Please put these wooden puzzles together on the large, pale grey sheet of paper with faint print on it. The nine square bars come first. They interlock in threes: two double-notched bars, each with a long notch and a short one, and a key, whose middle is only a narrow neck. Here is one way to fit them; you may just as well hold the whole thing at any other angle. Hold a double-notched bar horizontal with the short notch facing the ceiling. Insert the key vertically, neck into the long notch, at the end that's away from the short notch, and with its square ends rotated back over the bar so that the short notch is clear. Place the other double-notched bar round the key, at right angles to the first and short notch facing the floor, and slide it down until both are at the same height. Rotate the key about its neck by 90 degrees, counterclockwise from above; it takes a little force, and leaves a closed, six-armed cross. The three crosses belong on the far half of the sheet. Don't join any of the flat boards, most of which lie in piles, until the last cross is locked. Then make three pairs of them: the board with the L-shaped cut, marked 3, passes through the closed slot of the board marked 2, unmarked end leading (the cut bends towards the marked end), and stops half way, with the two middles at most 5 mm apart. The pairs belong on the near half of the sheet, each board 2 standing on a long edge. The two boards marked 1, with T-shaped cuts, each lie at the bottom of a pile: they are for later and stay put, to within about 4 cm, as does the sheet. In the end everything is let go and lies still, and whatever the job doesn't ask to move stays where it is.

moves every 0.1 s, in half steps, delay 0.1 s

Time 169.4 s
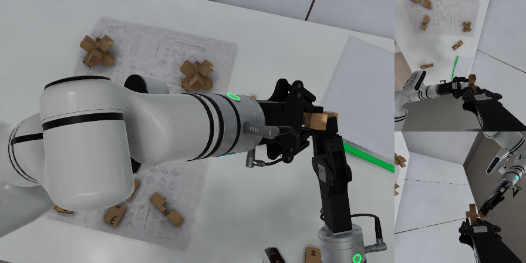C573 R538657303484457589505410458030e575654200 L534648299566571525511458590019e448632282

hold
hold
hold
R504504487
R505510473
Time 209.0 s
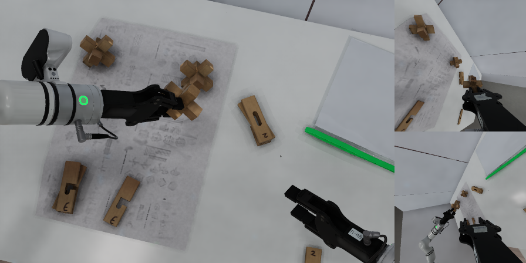C573 R533689281435549558531587461045e602606202 L489698320575564518560423522019e401650259

R507522481495492483500e502488498 L454552540501500520490
R508516486497494484500 L454552540501498520490
R507518483495492485500 L454552540501498520490
R506520479495492485500 L454554540501498520490
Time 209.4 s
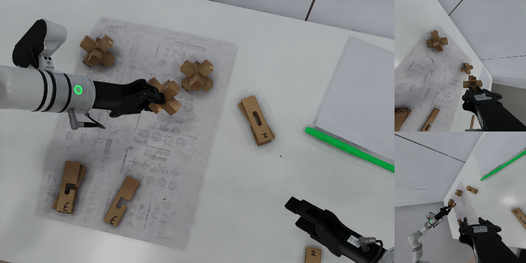C573 R534693278438559552543581460045e603603203 L481709327566573518570432522019e402647264

R507520481495492483500 L454554540501498518490
R506524479495490481500 L460556537503498516490
R508526474494490479500 L467562532502498514490
R505520481495494485500 L479544522501498508490
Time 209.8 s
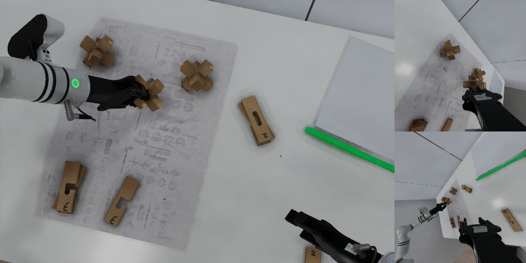C573 R536698274443568546556573461045e602599207 L474720332557580518577440522019e406646269

R505520481495492485500 L489528516
R508526476492488479500 L493522515
R511530472492488475500 L492514514
R511530470494488475500 L492502514
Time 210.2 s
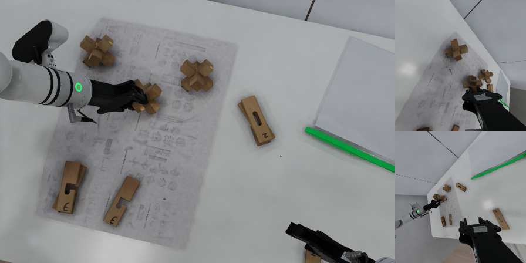C573 R538703270450577540567563461045e601595212 L472727333556581517578442522019e410646270

R511530470492488475500 L494496513504498501514
R507530468490488475500 L492496514504498501513
R506534464488486476500 L490498514503498504511
R504532467490486475500 L490500512
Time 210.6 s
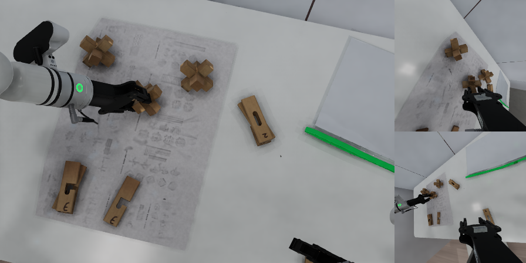C573 R541709264462587533580548464045e600595218 L473727333556581517578441522029e410646270

R507530470492488475500 L485484509
R503528473492488477500e499544508 L482472501
R504528475494488479500e500552502 L466468481501504508500
R502526477495492483500 L455466461500508514500
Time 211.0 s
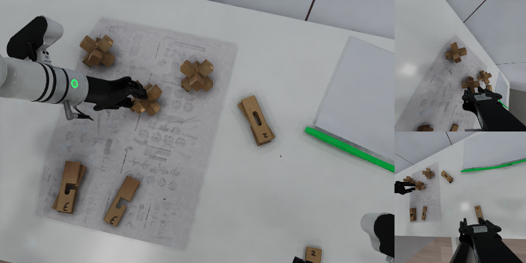C573 R543716258476594525590531470045e598600222 L470724333555582518579443522030e406645270

R501520482496492487500 L459472464500508512500
R503520481494492487500 L460484458499512516500
R505522481493492483500e492550503 L456492447498514523500
R505522481495492485500e493560495 L460494446500514522500
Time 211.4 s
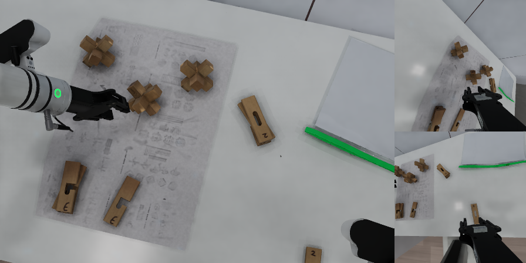C573 R544720255486597520595519474045e597607225 L463719325547587513586451517030e398643267

R501522480496494487500 L460496444500514522516
R504524479495492483500 L459500438498514523516
R503522479493492485500 L464502447497514521510
R503524483494492489500e486554492 L464502447498514523500
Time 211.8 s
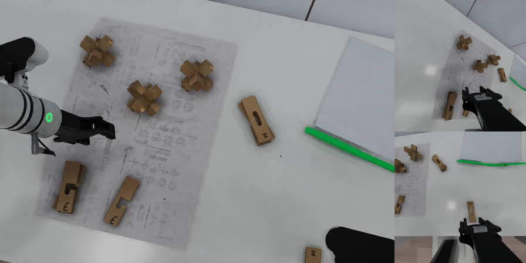C573 R546725251497599517597507478045e594617226 L455719313534594508593465509045e393640265

R508526486496494489500e488562480 L462502442498514525500
R504524489496500490500 L466502447497514521500
R499518496 L464504447497514521500
R500514500e496528478 L462506446498514523500
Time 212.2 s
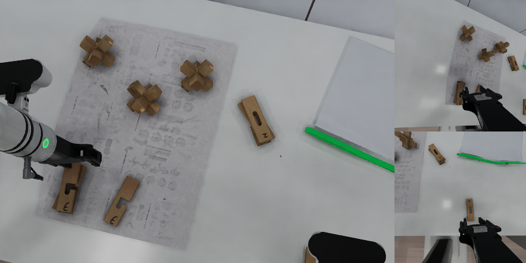C573 R546729249503599514598500481045e592626225 L448719302520598504598480500045e391638265

R502512498e501530469 L466506447497514521500
R500508498 L472508458499510516500
L476510466500508514500
L481510471500506510500
